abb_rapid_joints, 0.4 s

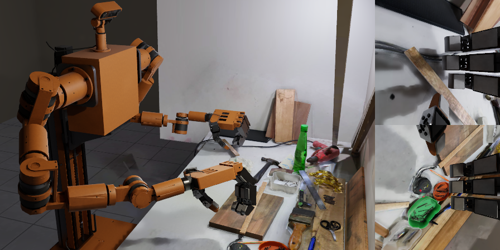R joints 152 -42 -165 -92 -111 12 163, 616 -270 129, 14 -11 -98, -98 15 -15, 44, tips -133 -53 131, -142 -102 131, -120 -130 129, -98 -156 116. L joints -55 -84 -114 116 -125 -20 -56, 449 473 30, -9 14 -99, 69 73 4, 20, tips -133 65 124, -124 96 117, -92 114 119, -69 139 108. Torso joints 530. Base. Camera 921 -1449 861, -32 88 -34, 94 35 0
T_ROB_R: MoveAbsJ [152.2,-41.6,-165.3,-92.3,-111.5,12.1,162.7], vmax, fine, tool0;
T_ROB_R: g_MoveTo 43.5;
T_ROB_R: Set_thumb [-132.6,-52.9,131.3];
T_ROB_R: Set_index [-141.9,-101.7,130.9];
T_ROB_R: Set_middle [-120.0,-130.3,128.9];
T_ROB_R: Set_ring [-98.1,-156.4,116.2];
T_ROB_L: MoveAbsJ [-54.7,-84.3,-113.9,115.8,-125.4,-19.7,-55.9], vmax, fine, tool0;
T_ROB_L: g_MoveTo 20.4;
T_ROB_L: Set_thumb [-132.6,64.8,124.2];
T_ROB_L: Set_index [-124.5,95.9,116.8];
T_ROB_L: Set_middle [-91.9,114.0,118.9];
T_ROB_L: Set_ring [-69.4,139.0,108.0];
Set_torso [530.3];
Set_base [0.0,0.0,0.0];

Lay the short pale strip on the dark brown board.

T_ROB_R: g_MoveTo 42.6;
T_ROB_R: Set_thumb [-132.4,-52.2,132.0];
T_ROB_R: Set_index [-141.4,-101.3,130.9];
T_ROB_R: Set_middle [-119.3,-129.8,128.9];
T_ROB_R: Set_ring [-97.7,-156.0,116.2];
T_ROB_L: MoveAbsJ [-48.4,-88.7,-116.1,118.8,-130.0,-27.0,-51.7], vmax, fine, tool0;
T_ROB_L: g_MoveTo 19.6;
T_ROB_L: Set_thumb [-132.3,64.2,124.9];
T_ROB_L: Set_index [-124.8,96.3,116.9];
T_ROB_L: Set_middle [-91.8,113.9,118.9];
T_ROB_L: Set_ring [-69.2,138.7,108.0];
